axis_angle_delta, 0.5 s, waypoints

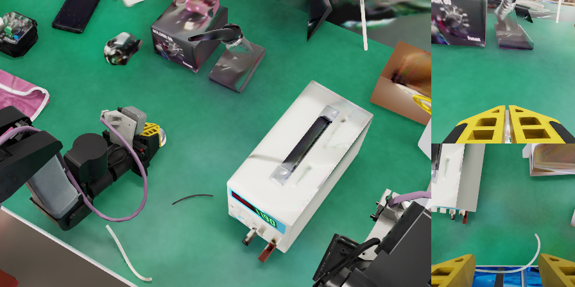R 283 -277 312, 49 0 -87, 0 -100 0, 52. L 445 160 42, 96 -16 -23, -13 -98 16, 2. Camera 45 -201 947, 42 23 -88, 49 -87 0

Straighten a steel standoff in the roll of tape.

right position: 0.0 0.0 0.0; rotation: -0.65 0.59 -0.48 0.1; gripper: 5.2
left position: 0.0 -0.1 0.0; rotation: -0.05 0.99 0.10 0.5; gripper: 1.3
